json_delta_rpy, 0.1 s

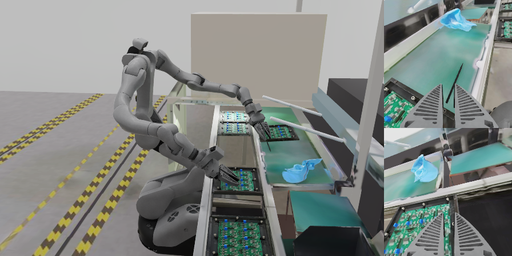R 294 -573 44, 78 17 -60, 0 -96 -27, 22. L 490 -1 45, 45 -61 -65, -87 -45 -19, 26. Base. Camera 245 -1966 809, -10 93 -34, 99 11 0

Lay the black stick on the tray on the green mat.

{"right": {"position": {"x": -0.1, "y": -0.9, "z": -4.9}, "rotation": {"roll": 0.1, "pitch": 0.2, "yaw": 0.0}, "grip": 0.42}, "left": {"position": {"x": -0.1, "y": -1.5, "z": -4.4}, "rotation": {"roll": 0.0, "pitch": 0.2, "yaw": -0.1}, "grip": 0.23}}
